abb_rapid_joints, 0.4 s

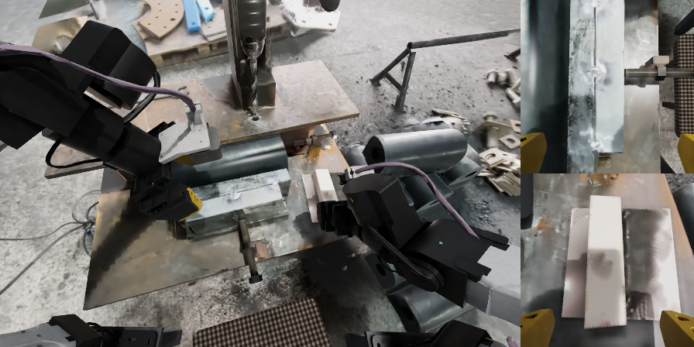R joints 37 68 34 -18 20 24, 272 -174 89, 67 7 -74, 11 -99 0, 69. L joints -26 83 86 -74 21 45, 250 121 232, 12 -45 -89, -96 -27 0, 82. Camera 56 1 551, 55 2 -84, 2 -100 -1
T_ROB_R: MoveAbsJ [37.2,68.2,33.6,-17.9,20.5,24.2], vmax, fine, tool0;
T_ROB_R: g_MoveTo 68.8;
T_ROB_L: MoveAbsJ [-26.5,83.4,85.9,-73.6,20.8,44.7], vmax, fine, tool0;
T_ROB_L: g_MoveTo 82.2;

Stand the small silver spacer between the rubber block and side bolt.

T_ROB_R: MoveAbsJ [37.7,76.1,23.4,6.9,23.2,21.8], vmax, fine, tool0;
T_ROB_R: g_MoveTo 67.9;
T_ROB_L: g_MoveTo 81.4;
